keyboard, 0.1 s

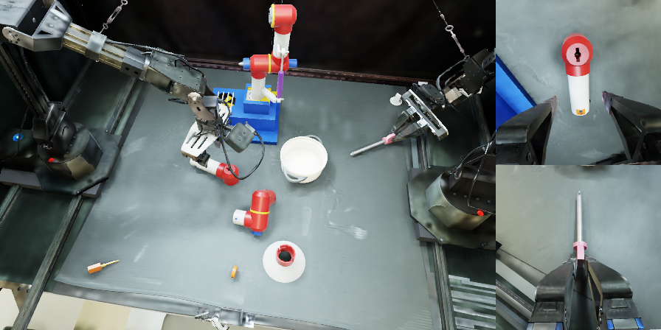R 384 755 571, -76 56 -31, -38 -1 92, 7. L -101 701 480, 4 100 -4, -47 -1 -88, 57. Camera 777, -1 84 54, 100 2 0

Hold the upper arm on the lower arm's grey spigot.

R> s1 x7 L> d1 f9 x1
